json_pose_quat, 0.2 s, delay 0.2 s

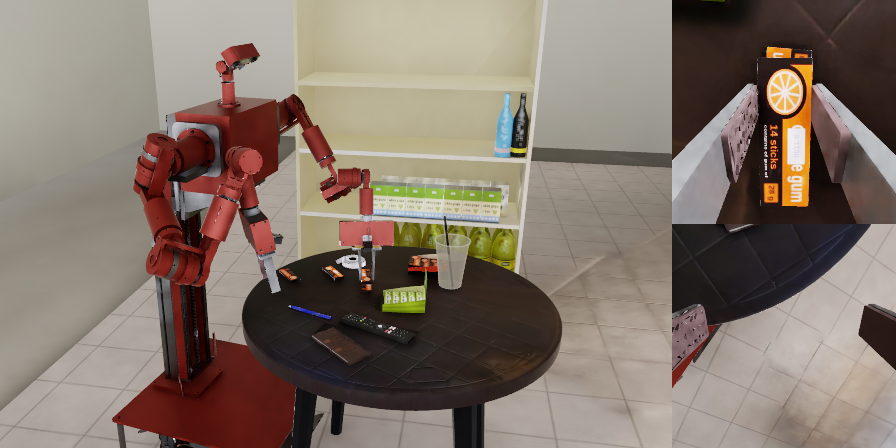R 316 -409 217, 21 5 -98, 61 -79 9, 94. L 411 61 40, 10 -24 -97, -92 -38 0, 31. Camera 946 -1676 871, -32 88 -34, 94 34 0
{"right": {"position": [0.316, -0.409, 0.217], "rotation": [0.012, 0.939, 0.327, 0.107], "gripper": 0.094}, "left": {"position": [0.411, 0.061, 0.040], "rotation": [0.072, 0.825, -0.551, 0.106], "gripper": 0.031}}

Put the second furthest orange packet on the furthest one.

{"left": {"position": [0.412, 0.051, 0.044], "rotation": [0.077, 0.798, -0.587, 0.108], "gripper": 0.000}}
